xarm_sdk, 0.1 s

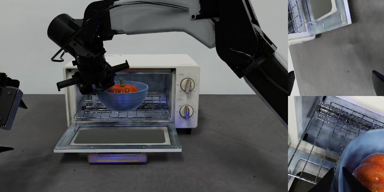R 364 136 146, 74 4 -67, 27 -93 24, 7. L 213 282 115, 76 -28 -59, -55 20 -81, 82. Camera -343 30 339, 96 -2 -28, -2 -100 0
right.set_servo_cartesian([363.9, 135.7, 146.2, 160.4, -44.3, 30.1])
right.set_gripper_position(69)
left.set_servo_cartesian([212.8, 282.1, 115.1, -126.1, 0.0, -110.3])
left.set_gripper_position(796)

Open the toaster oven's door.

right.set_servo_cartesian([394.3, 139.9, 136.1, 160.3, -43.0, 31.7])
right.set_gripper_position(0)
left.set_servo_cartesian([212.8, 282.2, 115.1, -126.1, 0.1, -110.2])
left.set_gripper_position(799)
